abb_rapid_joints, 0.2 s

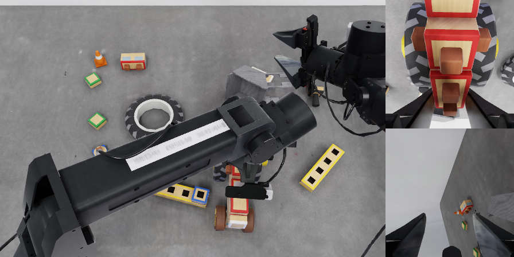R joints 4 102 70 7 -35 75, 496 -171 207, 71 62 -33, -25 -22 -94, 51. L joints -60 126 118 -63 -25 128, 319 -93 138, 50 -4 -86, 6 100 -1, 31. Camera -3 2 716, 51 0 -86, 1 -100 1
T_ROB_R: MoveAbsJ [3.8,102.4,70.2,7.5,-35.1,74.7], vmax, fine, tool0;
T_ROB_R: g_MoveTo 51.0;
T_ROB_L: MoveAbsJ [-59.6,126.2,118.1,-62.9,-25.4,127.9], vmax, fine, tool0;
T_ROB_L: g_MoveTo 31.3;

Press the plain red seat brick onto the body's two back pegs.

T_ROB_R: g_MoveTo 51.8;
T_ROB_L: MoveAbsJ [-59.5,127.9,117.1,-64.0,-23.2,127.8], vmax, fine, tool0;
T_ROB_L: g_MoveTo 0.0;
